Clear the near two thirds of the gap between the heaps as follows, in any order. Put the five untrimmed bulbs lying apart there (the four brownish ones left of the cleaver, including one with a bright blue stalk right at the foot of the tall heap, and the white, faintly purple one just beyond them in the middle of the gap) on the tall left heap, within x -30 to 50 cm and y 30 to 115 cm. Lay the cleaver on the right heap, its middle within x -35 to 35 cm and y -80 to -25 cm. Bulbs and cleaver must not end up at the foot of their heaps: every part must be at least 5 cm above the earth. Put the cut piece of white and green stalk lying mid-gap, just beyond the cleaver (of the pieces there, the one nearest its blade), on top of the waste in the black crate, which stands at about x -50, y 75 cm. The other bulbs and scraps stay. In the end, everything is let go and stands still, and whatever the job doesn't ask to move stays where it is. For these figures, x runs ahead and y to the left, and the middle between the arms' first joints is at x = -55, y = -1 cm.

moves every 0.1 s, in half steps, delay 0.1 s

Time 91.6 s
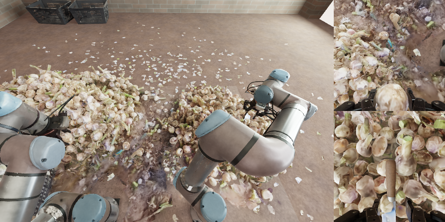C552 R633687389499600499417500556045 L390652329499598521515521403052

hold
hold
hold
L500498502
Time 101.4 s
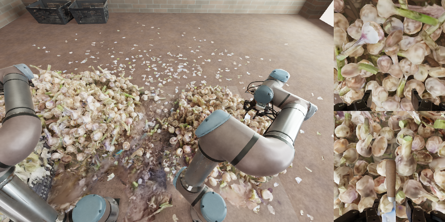C552 R633687389499600499417500556045 L292656417497588547412520457067

L746426472490470479500
L696444473492476483500
L705446458492472483500
L715450441490470483500
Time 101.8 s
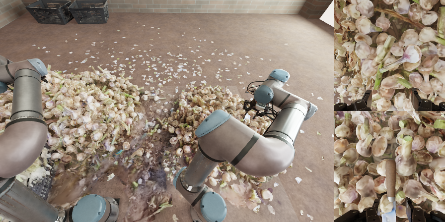C552 R633687389499600499417500556045 L318648415499590544419525447067

L733452419490466483500
L686464430491472487500
L690470413491470487500
L685478398491468487500
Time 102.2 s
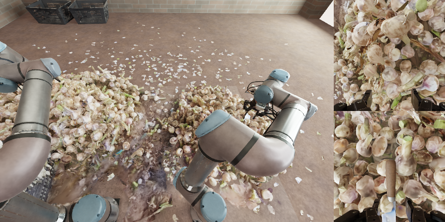C552 R633687389499600499417500556045 L344642408500592540429528436067

L691486381491466485500
L686494368491464485500
L673502363493464487500
L650510364493466489500
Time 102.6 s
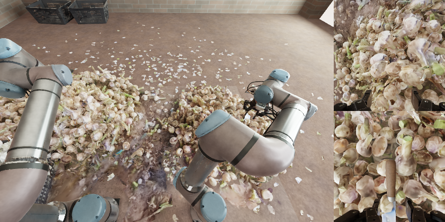C552 R633687389499600499417500556045 L366640395500593537440529426067

L625516374495468491500
L600520389495474491500
L575520409497478494500
L553516433498484496500
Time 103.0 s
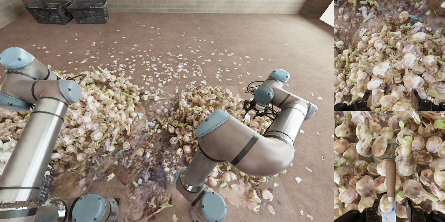C552 R633687389499600499417500556045 L382642380499594534452530418067

L532510457498490498500
L519506474500494498500
L509504487
L505502492
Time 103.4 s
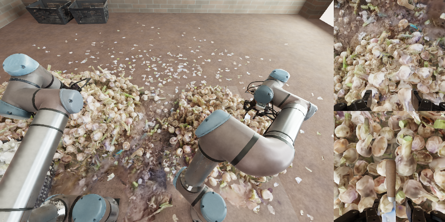C552 R633687389499600499417500556045 L387643374499594534456530415067

L502502496
hold
hold
hold
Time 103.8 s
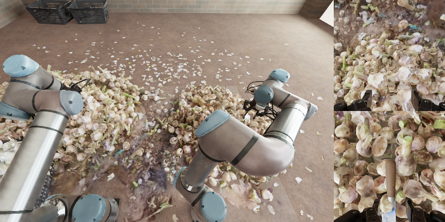C552 R633687389499600499417500556045 L388643373499594534457530415067

hold
L506508503
L519530512498496498500
L538564522496490496500
L563606530495484493500
L591650537491478489500
L613690534489474487500
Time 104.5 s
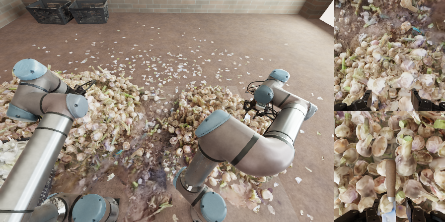C552 R633687389499600499417500556045 L392650375500594533460530413067

L633720521489470487500
L605678511491476489500
L613692493491472491500
L615702475489470491500
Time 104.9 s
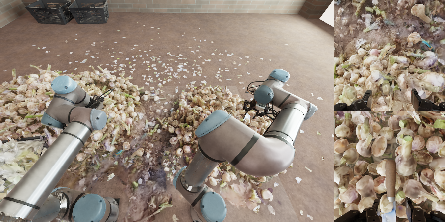C552 R633687389499600499417500556045 L406673379501596529472528408067

L621720456489466491500
L595676459491472493500
L588678443491472493500
L577670429491472493500
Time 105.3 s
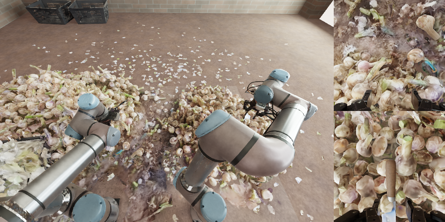C552 R633687389499600499417500556045 L420697375502597525485525404067

L570670419493472493500
L561658414492472495500
L546634420494476495500
L530600437494482497500
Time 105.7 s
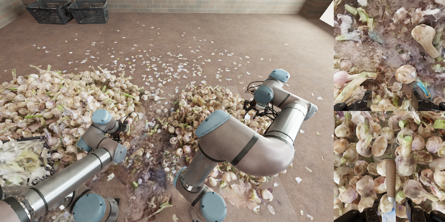C552 R633687389499600499417500556045 L429717366502597522497523403067

L516564457496488500500
L508536477498494500500
L503518488
L501510494
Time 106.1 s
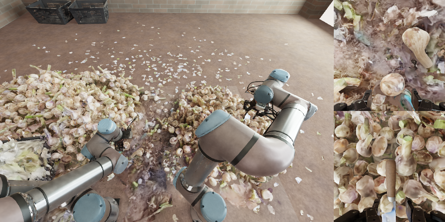C552 R633687389499600499417500556045 L432726360501598521503521402067

L500506498
hold
hold
hold
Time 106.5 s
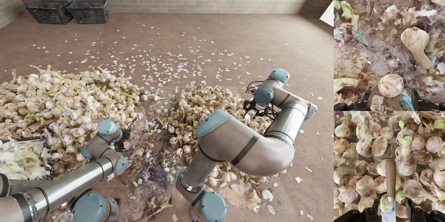C552 R633687389499600499417500556045 L432727360501598521503521402067

hold
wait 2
L504502504493490505519
L505508507489478509519
L509510511483468512519
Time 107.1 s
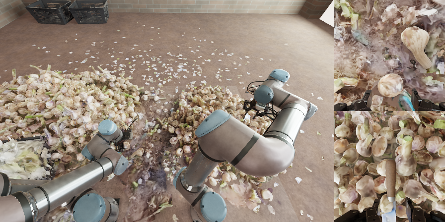C552 R633687389499600499417500556045 L432727360500598520504520402067

L511514513480462516519
L509524511485470513509
L505532511489478509500
L501538508493488505500
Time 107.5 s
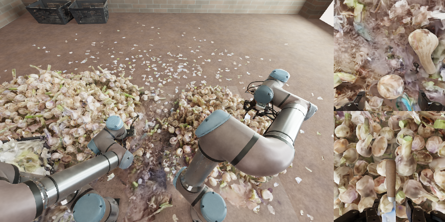C552 R633687389499600499417500556045 L433729361493599513516514402086

L499544508496494502500
L497546508
L495546506
L496546504
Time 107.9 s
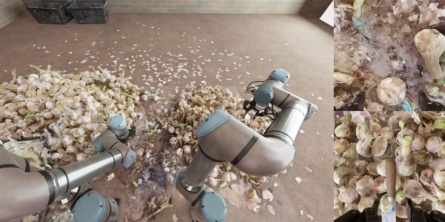C552 R633687389499600499417500556045 L433734362491599510520512403086

L496542502
L496538502
L496534502
L496530502
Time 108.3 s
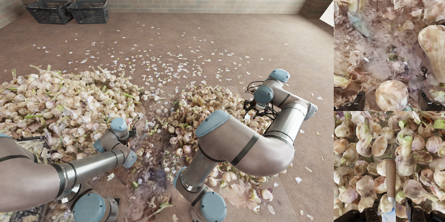C552 R633687389499600499417500556045 L432739363491599510520512403086

L496522502500500500460
L498514500500500500460
L498508500500500500460
L498504500
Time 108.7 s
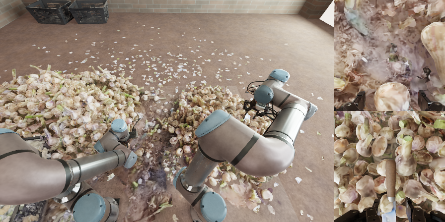C552 R633687389499600499417500556045 L432742363491599510520512403080

L498502500500500500460
L498502500500500500460
L498502500500500500460
L498502500500500500460
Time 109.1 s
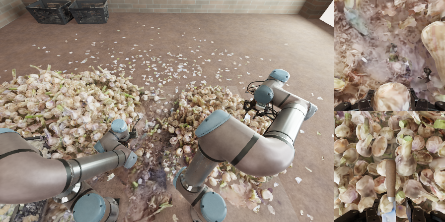C552 R633687389499600499417500556045 L432742363491599510520512403059

L498500500500500500460
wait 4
L500488498
L500476496
L502466496
L506456497
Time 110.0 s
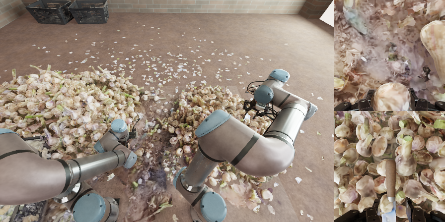C552 R633687389499600499417500556045 L432742362491599510520511403059

L506452497
L506456497
L504468498
L504478500
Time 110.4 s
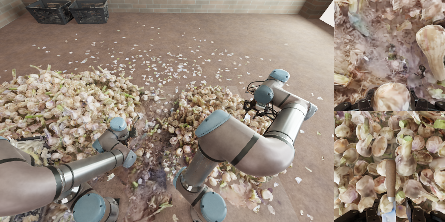C552 R633687389499600499417500556045 L432737362491599510520511403059

L504486500
L502492502
L502494502
L502496502
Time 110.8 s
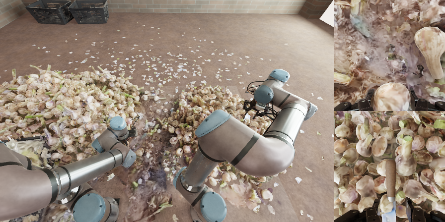C552 R633687389499600499417500556045 L432735362491599510520511403059

L502496502
hold
hold
hold
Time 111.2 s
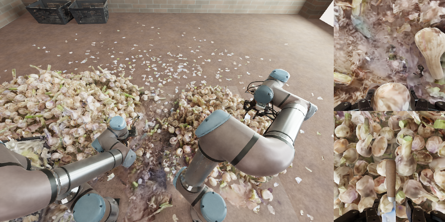C552 R633687389499600499417500556044 L433735362491599510520512403059

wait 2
L502494502
L503472512502508502490
L503438526502518502490
L504394541504530502490
L501348550504540504490
